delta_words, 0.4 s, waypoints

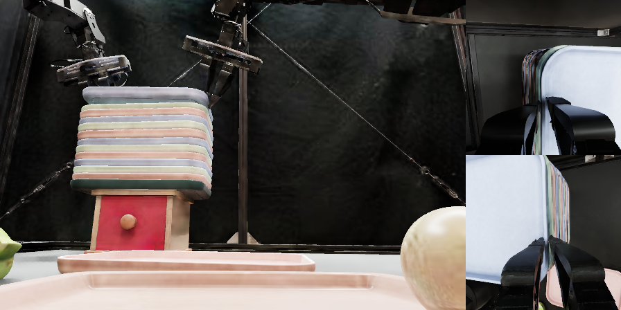R -52 -251 551, -31 84 45, 93 36 -4, 5. L -283 -257 614, 28 95 16, 96 -28 -3, 5. Camera 36, 0 -26 97, 100 -1 0

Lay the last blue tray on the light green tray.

R up 4 tipleft 1 close 5 L right 0 tipaway 0 close 5
